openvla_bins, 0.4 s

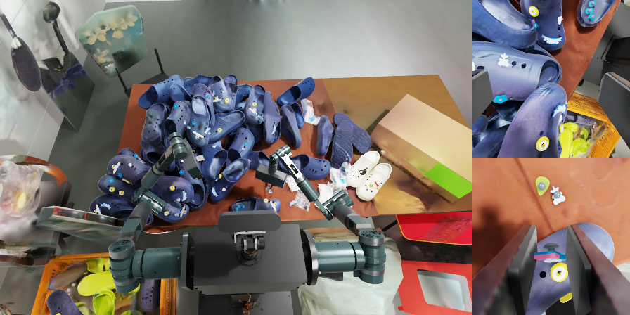R 176 151 1473, 2 52 85, 91 35 -23, 19. L -181 55 1263, 16 45 88, 40 79 -47, 78. Camera 1459, -1 -52 -86

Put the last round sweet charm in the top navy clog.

61 165 103 128 111 102 0 128 128 128 128 128 128 249
